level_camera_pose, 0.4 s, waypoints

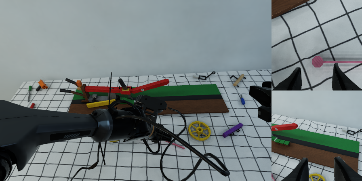R 242 255 253, -27 40 87, 95 -2 30, 26. L 30 491 312, 23 86 46, 89 0 -45, 30. Camera 550, -4 70 72, 100 5 0
R560564313473540587595498530026 L508623328523586546589500455030

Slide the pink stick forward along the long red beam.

R561564313473541587595498530027 L510632332521586546589502455032
